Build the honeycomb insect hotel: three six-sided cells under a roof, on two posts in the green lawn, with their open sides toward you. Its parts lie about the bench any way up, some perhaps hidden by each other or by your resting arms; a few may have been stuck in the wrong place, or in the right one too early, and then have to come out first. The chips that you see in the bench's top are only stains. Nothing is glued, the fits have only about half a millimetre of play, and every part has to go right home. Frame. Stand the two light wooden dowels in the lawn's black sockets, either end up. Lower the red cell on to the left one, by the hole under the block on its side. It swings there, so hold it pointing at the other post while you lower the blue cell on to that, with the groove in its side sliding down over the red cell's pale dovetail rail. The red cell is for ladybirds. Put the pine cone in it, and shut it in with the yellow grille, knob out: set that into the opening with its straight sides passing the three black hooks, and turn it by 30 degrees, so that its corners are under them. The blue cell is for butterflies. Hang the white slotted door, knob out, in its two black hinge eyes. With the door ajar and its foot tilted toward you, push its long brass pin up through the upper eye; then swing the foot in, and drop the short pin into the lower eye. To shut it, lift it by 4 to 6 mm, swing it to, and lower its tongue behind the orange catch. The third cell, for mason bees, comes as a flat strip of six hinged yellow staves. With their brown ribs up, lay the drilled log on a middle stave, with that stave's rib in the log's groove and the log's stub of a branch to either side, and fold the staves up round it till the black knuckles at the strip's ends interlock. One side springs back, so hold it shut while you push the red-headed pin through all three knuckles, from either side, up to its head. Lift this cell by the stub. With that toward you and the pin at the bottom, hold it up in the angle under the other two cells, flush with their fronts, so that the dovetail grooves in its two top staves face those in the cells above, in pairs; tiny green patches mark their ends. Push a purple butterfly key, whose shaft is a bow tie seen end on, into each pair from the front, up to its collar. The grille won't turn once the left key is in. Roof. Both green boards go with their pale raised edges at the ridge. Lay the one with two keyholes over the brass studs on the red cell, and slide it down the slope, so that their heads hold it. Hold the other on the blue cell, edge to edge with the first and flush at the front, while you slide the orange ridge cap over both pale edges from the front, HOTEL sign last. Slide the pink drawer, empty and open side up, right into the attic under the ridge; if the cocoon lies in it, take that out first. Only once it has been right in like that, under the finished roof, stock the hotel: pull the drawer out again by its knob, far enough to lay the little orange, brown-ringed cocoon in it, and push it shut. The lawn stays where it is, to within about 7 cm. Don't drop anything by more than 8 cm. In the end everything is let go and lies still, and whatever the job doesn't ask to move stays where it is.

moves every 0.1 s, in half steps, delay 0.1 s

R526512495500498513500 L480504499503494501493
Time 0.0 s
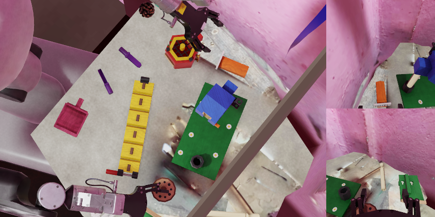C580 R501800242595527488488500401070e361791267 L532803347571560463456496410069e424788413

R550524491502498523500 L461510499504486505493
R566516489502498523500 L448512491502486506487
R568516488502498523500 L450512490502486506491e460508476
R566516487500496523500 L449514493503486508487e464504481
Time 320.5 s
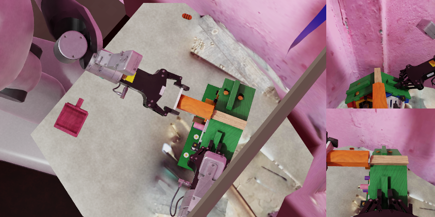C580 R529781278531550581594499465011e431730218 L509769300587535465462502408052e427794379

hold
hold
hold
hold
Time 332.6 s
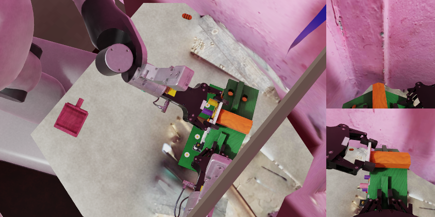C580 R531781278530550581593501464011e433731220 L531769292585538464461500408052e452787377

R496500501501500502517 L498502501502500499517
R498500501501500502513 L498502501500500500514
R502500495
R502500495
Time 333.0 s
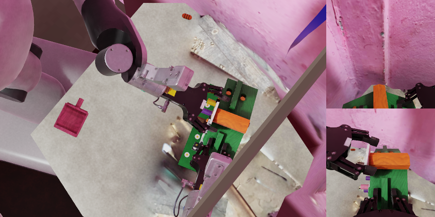C580 R530781278529550582594502465026e433731220 L531769292586538464461500408067e451787377

R502500495
hold
R493488479 L479492507
R484476461 L459482517
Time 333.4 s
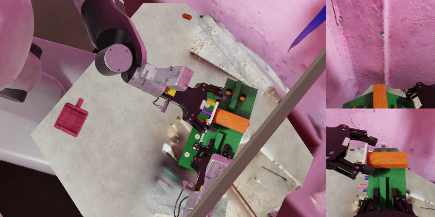C580 R530781277529550581593503465026e433730219 L530769293586538464462500408067e451787377

R470466451 L452488528500504500500
R457464456 L455498535500508500500
R445470464 L469514549501510497500
R442476474 L479520554501512497500
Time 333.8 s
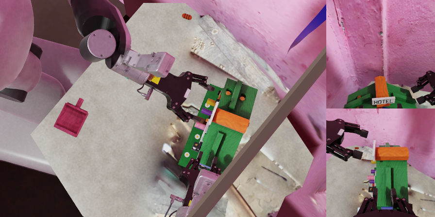C580 R522776270529550582593503465026e425728214 L521767299584537461458500409067e446790383

R446480479 L487522553501510497500
R467486484 L493514534
R488494491 L494514530502504499500
R499498498 L493512528501506497500
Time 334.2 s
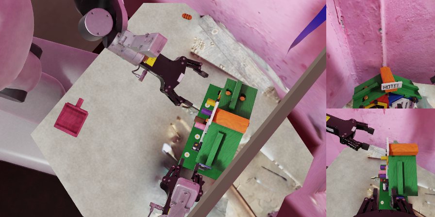C580 R513773266529550582593503465026e416726209 L519771307582536456452501412067e444789399

L494512530501506497500
R503498497 L495510523
R503498497 L496508518500502500500
L497506516500504500500
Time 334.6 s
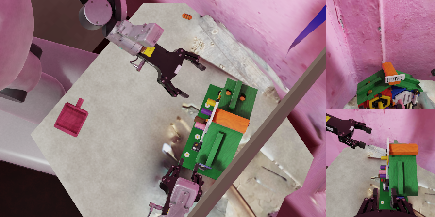C580 R513773266529550582593503464026e416726209 L517773312581535453449502414067e443787408

L497506516
L499506515499502498500
L498506513
L498504513502502499500
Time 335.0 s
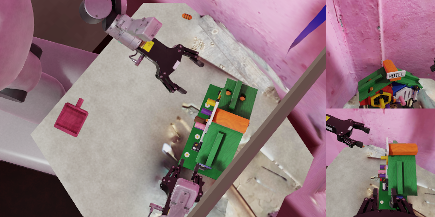C580 R514773266530550581593503464026e416726209 L516774314580534451447502415067e442785414

L498500505
hold
hold
hold
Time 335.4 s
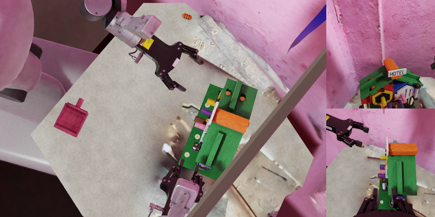C580 R514773266530550581593503464026e415726209 L516774315579535450446503416067e441784416

R481516517491500503500 L509520520502492506491
R461534533481502507500 L518540538505486513491
R450538539479502507500 L521550546505484515494
R468520524487500505500 L513528529503490508500
R468520524487500505500 L513530529503488509490
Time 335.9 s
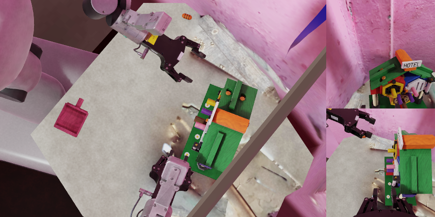C580 R507779272528561574593502463026e412724207 L519781322580542458453501412059e438785416

R460534531481502507500 L519542540505484513490
R451538541479502507500 L521550546505482515493
R469522526489500504500 L512530528503490509500
R469522526489500506500 L512528528503490509490
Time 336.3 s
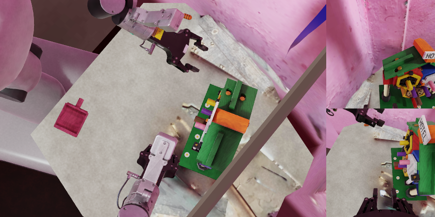C580 R500785278527570566592501461026e410723206 L522789329580550467462501408049e435786415

R460534531481504507500 L516540539505486513490
R449538542477500508500 L519548546505482515493
R467522527487498507500e504510501 L513530529503488509500
R470522528489500504500e508514504 L510530528503492508490
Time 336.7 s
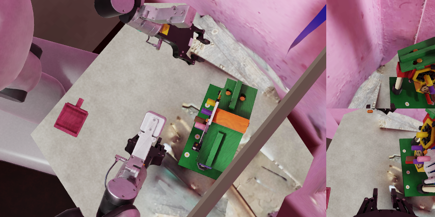C580 R493791283524579556591501459026e410723207 L525796337579557476470501405040e433787414

R457536534484502508500 L510540539503490509490
R445542547481500511500 L509546550506486511493
R466526531487500507500 L507528531503490508500
R462524531487498507500 L494526532501498504500
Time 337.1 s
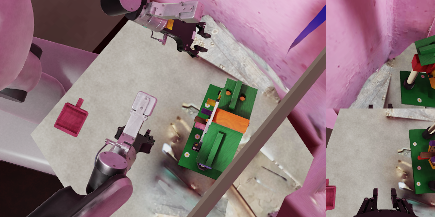C580 R486797289521587545591500458026e414724208 L526803344576562483477502403030e431786415

R454532531480502509500 L484532544
R445536543481498511500 L480536556503502501500
R443532544481498511500 L473536556502506499500
R440530540479498512500 L468534558501508497500
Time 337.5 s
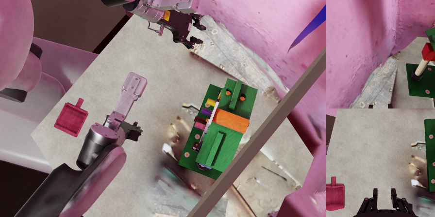C580 R477804295517593532590499456026e421726211 L523809352576563482476501403030e426781424

R442528540481496511500 L463534558502508499500
R443528537481496511500e564478543 L463534558503508497500
R442528533479498512500 L461534558503508497500e455432558
R451522528477496508500 L461536556502508499500e458434549
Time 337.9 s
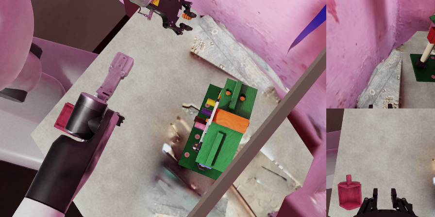C580 R465810302508598517590500456026e432727219 L517815363576560477470502405030e418769439

R448524531478496510500e574452576 L463534556501508497500
R449526531478498510500e577430591 L463536558501508497500
R461520522477496506500 L464536553502508499500
R475512513484496503500 L477526538
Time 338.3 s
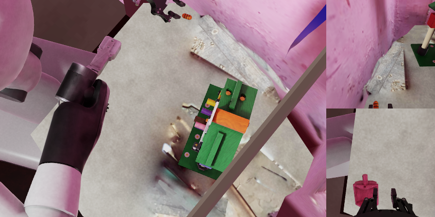C580 R455815308500600502590501456026e446719233 L510820373576558471464502407030e411756447

R477512512489498504500 L490514519
R475514513489500506500e527452569 L499504504
R477512512489498504500e524450572 L501500502
R487506505490498501500
